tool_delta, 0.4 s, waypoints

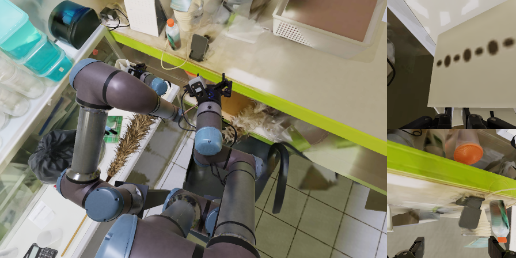R 17 638 404, 5 34 94, -100 0 5, 87. L -431 942 661, -69 36 63, -68 0 -74, 17. Camera 1077, -7 95 29, 100 7 0

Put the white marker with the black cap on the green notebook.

R500500500500500500501 L389510454528517524499
